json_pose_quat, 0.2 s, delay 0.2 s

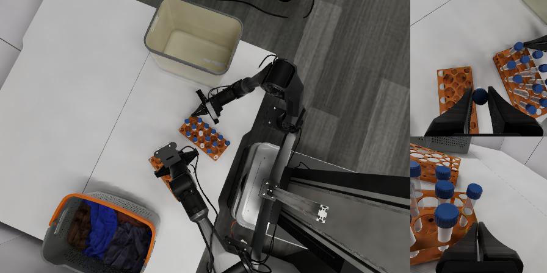R 384 -177 71, 62 68 -40, 78 -55 28, 0. L 376 18 200, 37 -29 -88, -62 -79 0, 20. Camera 270 8 1033, 3 -12 -99, -92 -39 1
{"right": {"position": [0.384, -0.177, 0.071], "rotation": [0.139, -0.704, -0.452, -0.530], "gripper": 0.000}, "left": {"position": [0.376, 0.018, 0.200], "rotation": [0.079, 0.917, -0.316, 0.229], "gripper": 0.020}}

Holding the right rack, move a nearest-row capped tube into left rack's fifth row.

{"right": {"position": [0.380, -0.179, 0.061], "rotation": [0.139, -0.714, -0.455, -0.514]}, "left": {"position": [0.395, 0.027, 0.192], "rotation": [0.073, 0.922, -0.296, 0.239], "gripper": 0.008}}
